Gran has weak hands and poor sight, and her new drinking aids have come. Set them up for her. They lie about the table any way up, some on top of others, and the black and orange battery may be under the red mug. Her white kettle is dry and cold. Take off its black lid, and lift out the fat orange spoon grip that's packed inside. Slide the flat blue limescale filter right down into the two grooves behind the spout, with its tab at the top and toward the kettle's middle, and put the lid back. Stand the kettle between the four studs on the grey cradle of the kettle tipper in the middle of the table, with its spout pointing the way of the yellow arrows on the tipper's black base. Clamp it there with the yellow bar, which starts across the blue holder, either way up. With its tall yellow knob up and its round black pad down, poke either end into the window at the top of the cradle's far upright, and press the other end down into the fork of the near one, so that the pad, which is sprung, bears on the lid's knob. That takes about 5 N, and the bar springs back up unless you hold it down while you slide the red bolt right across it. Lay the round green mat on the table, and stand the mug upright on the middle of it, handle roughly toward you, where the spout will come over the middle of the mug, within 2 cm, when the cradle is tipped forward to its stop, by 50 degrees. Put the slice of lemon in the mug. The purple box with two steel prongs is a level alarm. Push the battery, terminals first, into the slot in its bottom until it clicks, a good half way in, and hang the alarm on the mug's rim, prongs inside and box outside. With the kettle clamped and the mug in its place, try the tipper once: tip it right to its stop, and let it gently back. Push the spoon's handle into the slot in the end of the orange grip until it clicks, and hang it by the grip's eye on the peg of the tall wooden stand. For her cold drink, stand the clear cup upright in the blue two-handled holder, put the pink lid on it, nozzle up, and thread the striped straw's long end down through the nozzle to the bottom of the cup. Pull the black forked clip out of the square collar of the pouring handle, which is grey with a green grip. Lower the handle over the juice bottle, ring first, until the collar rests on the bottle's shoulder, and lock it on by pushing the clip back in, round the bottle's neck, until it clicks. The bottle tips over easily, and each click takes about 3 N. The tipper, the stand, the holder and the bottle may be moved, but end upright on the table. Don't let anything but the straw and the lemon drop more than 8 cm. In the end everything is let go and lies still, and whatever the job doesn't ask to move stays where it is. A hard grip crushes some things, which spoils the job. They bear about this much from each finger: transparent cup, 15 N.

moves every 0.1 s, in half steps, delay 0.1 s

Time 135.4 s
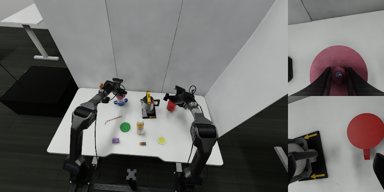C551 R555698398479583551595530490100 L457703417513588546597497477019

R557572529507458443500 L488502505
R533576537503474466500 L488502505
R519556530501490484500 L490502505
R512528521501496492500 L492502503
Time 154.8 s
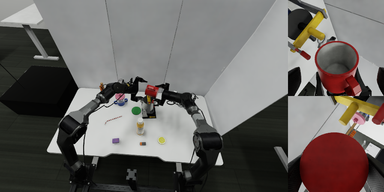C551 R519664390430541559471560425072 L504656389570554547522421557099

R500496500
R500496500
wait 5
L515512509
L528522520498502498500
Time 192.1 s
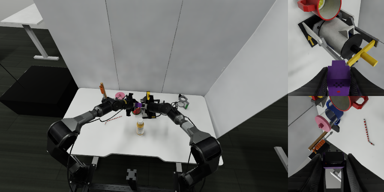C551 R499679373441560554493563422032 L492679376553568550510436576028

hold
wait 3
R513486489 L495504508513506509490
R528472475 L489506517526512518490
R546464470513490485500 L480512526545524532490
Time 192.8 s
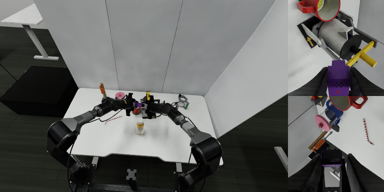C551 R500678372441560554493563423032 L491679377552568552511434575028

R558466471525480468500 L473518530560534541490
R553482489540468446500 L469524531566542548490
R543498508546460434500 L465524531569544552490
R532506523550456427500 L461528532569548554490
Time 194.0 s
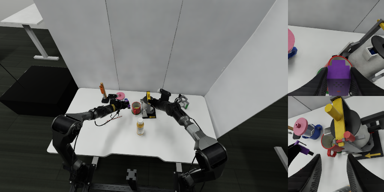C551 R517674377466567566590544503032 L472698391560546565579458456028

R498482548550448425500 L508540497553582528490
R493484553546450428500 L516526499550578518490
R487488555544454430500 L522518494545572514490
R477504562532468451500 L532516497533550507490
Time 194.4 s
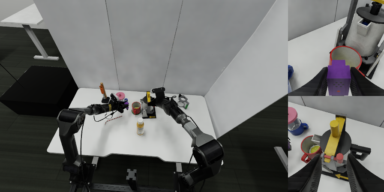C551 R519673384472563573593499536032 L471706392578542546556487418028

R472518567522480472500 L542516500520532504490
R476516550511490489500 L532512501508516501490
R482504530506494497500 L522506498502508500490
R489494515506496501500 L514500495
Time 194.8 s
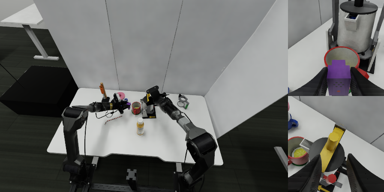C551 R516676392475561575586479546032 L475708394584540537541499409028

R491490511506498503500 L511500493
R491492509504498504500 L509500493
R493494509 L509500493
R495496506 L508500495
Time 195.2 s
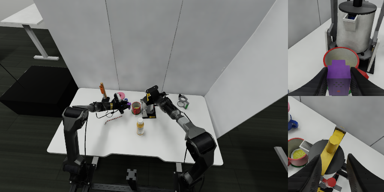C551 R516676393474560576586478547032 L475708393584540537540499409028

R494496505 L506500495
R496498502
hold
hold
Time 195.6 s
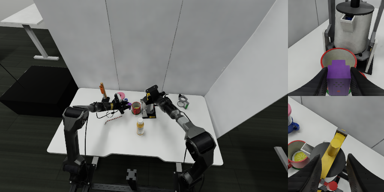C551 R515675393473559576586479547032 L476708393585539536539499408028

hold
L510504503
L523508508
L519508508
L509504507
L499502508
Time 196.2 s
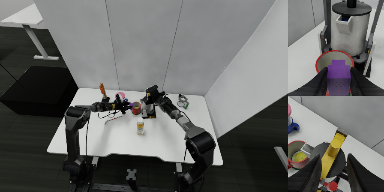C551 R515675393473559576586479547032 L479709393586539534537499407028

L495502508
L495516508
L495528508
L495538506502496500490
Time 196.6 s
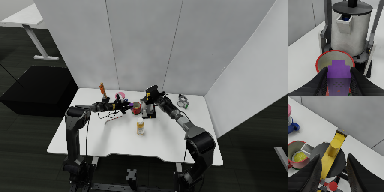C551 R515675393473559576586479547032 L479710393585539535538498408028

L496540504
L496534502
L498526498
L498514498
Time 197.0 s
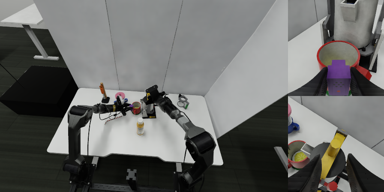C551 R515675393473559576586479547032 L479716394585539536539500408028

L498506496
L498502496
hold
L498502496
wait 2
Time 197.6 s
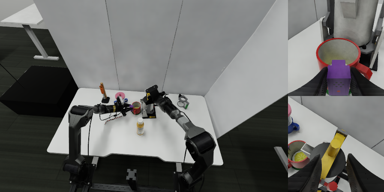C551 R515675393473559576586479547032 L479717394585539536539500408028

hold
hold
hold
hold
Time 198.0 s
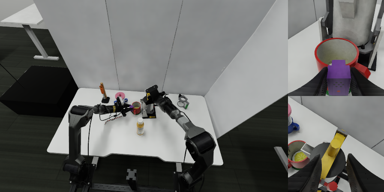C551 R515675393473559576586479547032 L479717393585538536539499408028

hold
L500500500500500500515
L500500500500500500515
L500500500500500500511
hold
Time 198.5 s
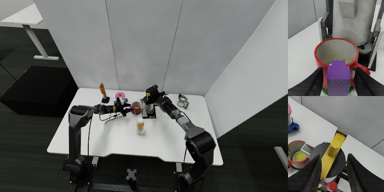C551 R515675393473559576586479547032 L479717393585538536539499408041

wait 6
L479492492
L456482482
L436472479486484501500
L428462482476468500500
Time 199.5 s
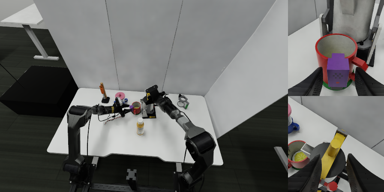C551 R515675393473559576586479547032 L475717391585539536541497409041

L439468489459444495487
L449480496447426495487
R495510516500500500507 L452490502441414489493
R489522533500500500507 L456492500440410485500
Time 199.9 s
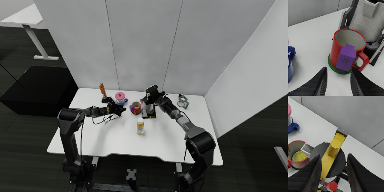C551 R515675394473559576586479547033 L466713389572548551566478428030

R484530544 L453494496442410479500
R484532546 L451496492444408477500
R489524539 L449498488446408475500
R493518531 L450500484446408475500
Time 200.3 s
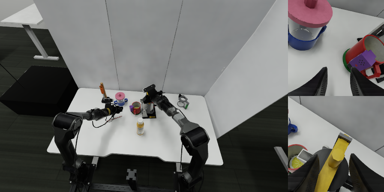C551 R512681400473560575586479547038 L459712388547561564587454479029

R483508512504500498500 L450504480446410475500
R470502499503500494500 L454504480446410475500
R453496494503502486500 L458500482446410475500
R439494491502502478500 L462500481446410477500
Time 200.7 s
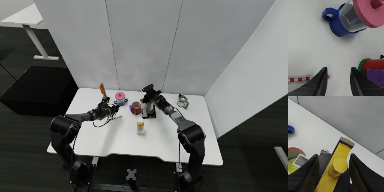C551 R509683403475559576585476547038 L451714386523577560575447539029

R437500491500502472500 L470502480444412477500
R435506490499502470500 L474506478442412477500
R435512490499502470500 L482516475436416477500
R439518489499502470500 L484520475434416476500
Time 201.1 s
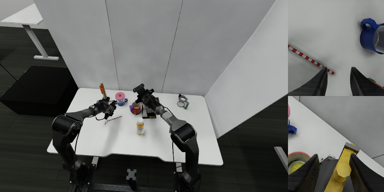C551 R499682403484561577580463546038 L447714384508591542537459583029

R443524489499502470500 L488520477434420476500
R445530489499504470500 L494520478435424473500
R453532490500504472500 L500534482452446480500
R459534490498504474500 L507546485469464487500
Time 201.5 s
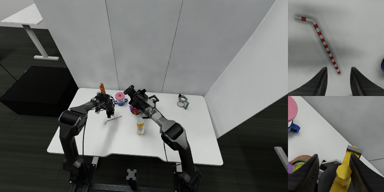C551 R489684402494562578573449546038 L445718382510599512493489599029

R473530490496502480500 L505534490483482493500
R485524491497502484500 L502516498494492499500
R493520491497502488500
R495520492497504490500 L496498502
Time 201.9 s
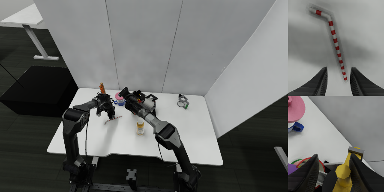C551 R484687402499562579568443545038 L446724380513599503482499598029

R497518492497504492500 L496498502
R501516492495502492500 L496498502
R503512492495502494500 L498498502
R505512492496502496500 L498498502
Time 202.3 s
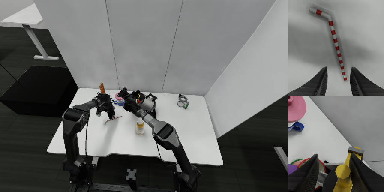C551 R483688402501561579567441545038 L446724380513599503482499598029

R503512492
R503512492
R503512492
R501510492
R501508494
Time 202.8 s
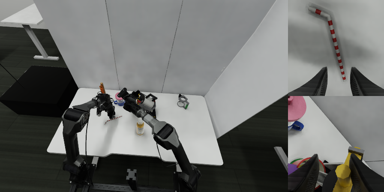C551 R483688402501562579567441545038 L446723381513599503481499598029

R499508494
R500504496
hold
hold
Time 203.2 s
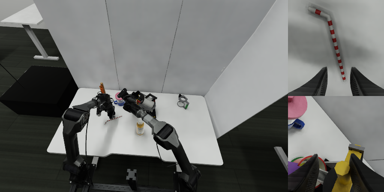C551 R483689401502562578566441545038 L446723381513599503481499598029

hold
R512492499499500506500 L502522502
R524484498499500514500 L504542502
R536476501500500522500 L506558501
R543466506500500528500 L508564497
R547458512503498532500 L507554493
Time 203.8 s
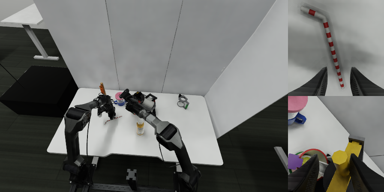C551 R487689399499565576570446547038 L446729382512599504480499598029

R550456516505498532500 L507540493
R552460516507496534500 L507524491
R552464516507496534500 L507514491
R552468516507496534500 L507508489
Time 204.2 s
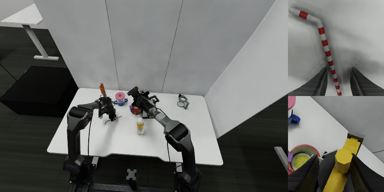C551 R497686399490566575578459546038 L446735382511599504480498598029

R552470516507496534500 L507506489
R543474514508494527500 L507506489
R535474515508494523500 L507506489
R521474512510494517500 L507506489
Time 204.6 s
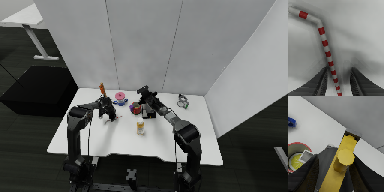C551 R507686400481564574585473545038 L446735382512599504480498598029

R511472513511494511500 L505504494
R507470513511494509500 L502502496498500498471
R505470514513494507500 L502502498498500498471
R507468515513494507500 L500502498500500500487
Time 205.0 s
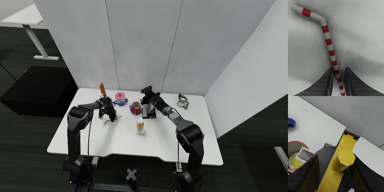C551 R510687400477564573586479546038 L447736381513599503480499598010

R509466515512496505500
R510466517512496503500
R512464519512496503500
R510464519512496501500
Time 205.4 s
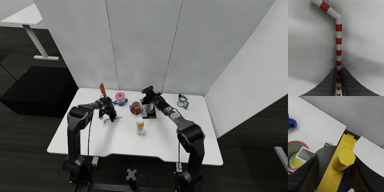C551 R510687400475564573586480547038 L447736381513599503480499598005

R508462517514498503500
R508462517514498503500
R508462517514498501500
R508462517514498501500
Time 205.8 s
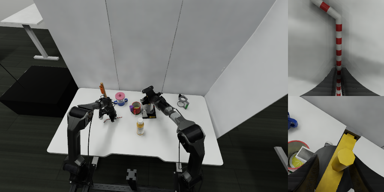C551 R510687400474564572586481548038 L447736381513599503480499598005

R508462517514498501500
R505466516512498501500
R503476512508498501500
R501484506
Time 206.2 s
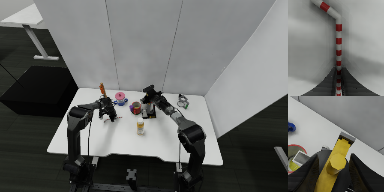C551 R511684402473561575586479547038 L447736381513599503480499598005

R498492502
hold
hold
hold
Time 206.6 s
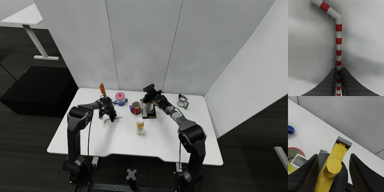C551 R511683403473559576585478547038 L447736381513599503480499598005

hold
hold
R505490486 L498478502502504502496
R512480471 L498456502504508504496
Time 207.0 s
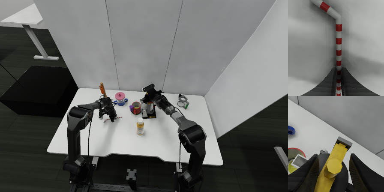C551 R511682403473559576586479547038 L447736381513599503481499598005

R509462447500500502500 L497434512523532510496
R506452431498500504500 L498414524542554516496
R461462461497498516500 L501400540560572521496
R415476497496496528500 L505394556568578522496
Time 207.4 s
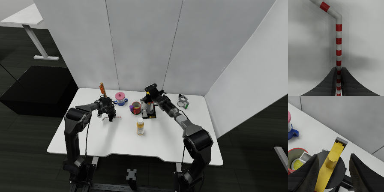C551 R512673396471556578586480547038 L446729381508599513499487599005

R394498523495496533500 L508386566572580522496
R391510536495494533500 L510382571574578524496
R404518532494496527500 L513376577575576528496
R420516527496496522500 L515372581577574531496
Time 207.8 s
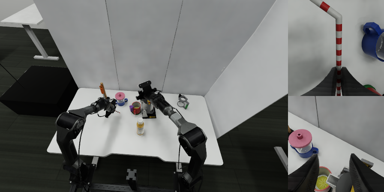C551 R497670400460550577587495549038 L447715389508589544543457579005

R449514514497498514500 L517370583577574533496
R474512506499500508500 L519368583578572537496
R488512503 L517372583580570539496
R492512501 L513376583580566541496
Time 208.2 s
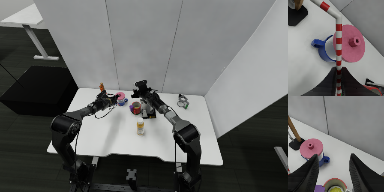C551 R489671402455547576587503549038 L450700401519569570577446533005

R494514501 L515388577580566541496
R494514501 L516398573580566539496
R494514501 L518420565582568537496
R496508500 L519436557581570535496
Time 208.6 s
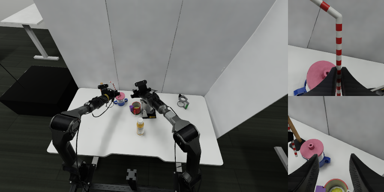C551 R489671403455547576587503549038 L452688412537544582590462480005

L520460540577568527496
L516476527570564522496
L511494515553546513496
L505508510539528509496
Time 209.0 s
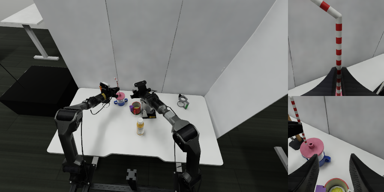C551 R488672403455547576587503549038 L455688417563522574577489438005

L501496510524512504496
L497480510516504501496
L493468515514500499496
L491466515512498499496
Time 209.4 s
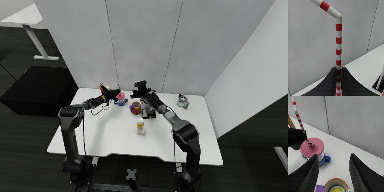C551 R488672403455547576587503549038 L457693417570517569571497429005

L489466515510498499496
L489468515510498499496
L491472513508498499496
L497480506
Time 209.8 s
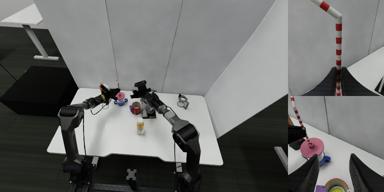C551 R488672403455547576587503549038 L456691418570515570571498430005

L500488502
L500490500
L500492500
L500492500
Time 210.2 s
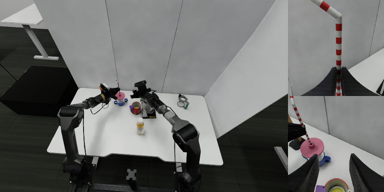C551 R488672403455547576587503549038 L455690418570514570571499430005

L500494500
hold
hold
hold
